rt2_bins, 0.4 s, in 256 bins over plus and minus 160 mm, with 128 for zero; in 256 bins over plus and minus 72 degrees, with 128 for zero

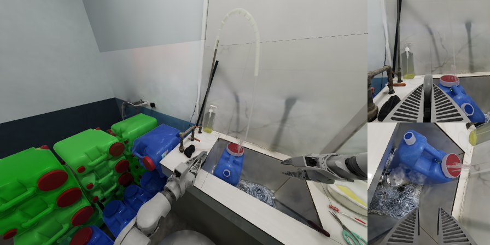R 383 -487 178, 57 -3 -82, 80 -21 57, 39. L 450 -61 170, 80 -60 -8, -60 -80 -5, 12. Base. Camera 49 24 637, 87 0 -50, 0 -100 0

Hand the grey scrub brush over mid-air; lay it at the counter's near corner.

0 81 51 105 134 137 113 171 152 210 95 127 133 171 255 128 128 128
